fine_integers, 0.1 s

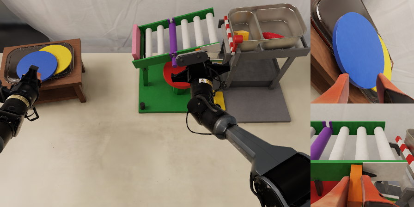R 514 -148 243, 96 -9 -26, -1 -95 31, 15. L 471 352 202, 89 7 -46, 44 -45 78, 32. Camera -2 -8 849, 51 -1 -86, -2 -100 0
51417,-14842,24308,22940,2696,17296,1506,47096,35229,20232,19543,12635,12562,3194

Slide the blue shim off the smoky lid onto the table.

51417,-14850,24295,22954,2675,17298,0,45025,35282,20914,14835,12994,12605,2986
